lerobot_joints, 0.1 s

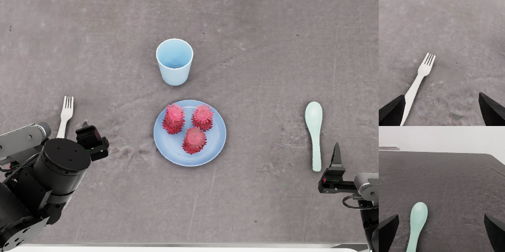R joints -2 1 1 -12 1 -2, 236 -314 113, 97 -6 -22, -5 -100 5, 88. L joints -44 55 28 -20 -39 -48, 257 209 112, 81 9 -57, 26 -94 21, 74. Camera -5 6 730, 42 -2 -91, 0 -100 2
{"right_j1.pos": -2.1, "right_j2.pos": 0.9, "right_j3.pos": 0.6, "right_j4.pos": -11.6, "right_j5.pos": 1.3, "right_j6.pos": -2.0, "right_grip.pos": 100, "left_j1.pos": -43.8, "left_j2.pos": 54.8, "left_j3.pos": 28.1, "left_j4.pos": -20.2, "left_j5.pos": -38.5, "left_j6.pos": -48.1, "left_grip.pos": 84}

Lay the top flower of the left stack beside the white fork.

{"right_j1.pos": -2.1, "right_j2.pos": 0.9, "right_j3.pos": 0.6, "right_j4.pos": -11.6, "right_j5.pos": 1.3, "right_j6.pos": -2.0, "right_grip.pos": 100, "left_j1.pos": -46.0, "left_j2.pos": 67.7, "left_j3.pos": 41.3, "left_j4.pos": -32.5, "left_j5.pos": -38.3, "left_j6.pos": -63.9, "left_grip.pos": 77}
